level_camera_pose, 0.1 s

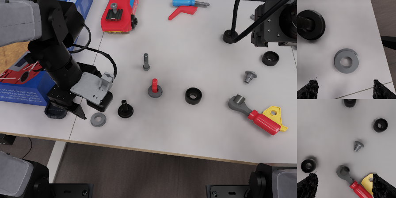R 235 334 350, 2 86 51, 100 -1 -4, 61. L -145 491 292, 23 97 -12, -45 0 -89, 60. Camera 555, -1 85 53, 100 1 0
R559584338502586551600499496061 L464623323523597488455500411060

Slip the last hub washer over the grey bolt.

L464624323523597489455501411061
